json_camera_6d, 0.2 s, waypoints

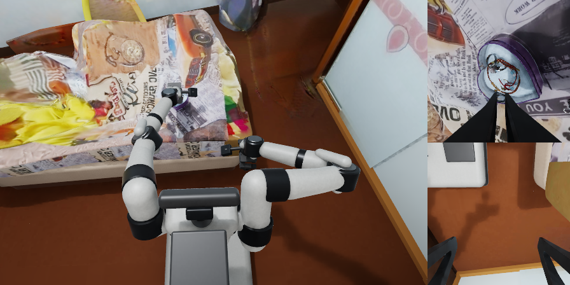R 138 75 1145, 0 49 87, -1 -87 49, 89. L -188 -236 1345, -1 1 100, 3 100 -1, 9. Camera 1171, 0 -46 -89
{"right": {"position": [0.138, 0.075, 1.145], "rotation": [-1.000, 0.010, -0.011, -0.014, -0.873, 0.487], "gripper": 0.089}, "left": {"position": [-0.188, -0.236, 1.345], "rotation": [0.999, -0.034, 0.008, 0.034, 0.999, -0.011], "gripper": 0.009}}

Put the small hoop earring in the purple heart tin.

{"right": {"position": [0.138, 0.075, 1.145], "rotation": [-1.000, 0.010, -0.011, -0.014, -0.873, 0.487], "gripper": 0.090}, "left": {"position": [-0.184, -0.233, 1.363], "rotation": [0.999, -0.030, 0.015, 0.029, 0.999, 0.044], "gripper": 0.005}}
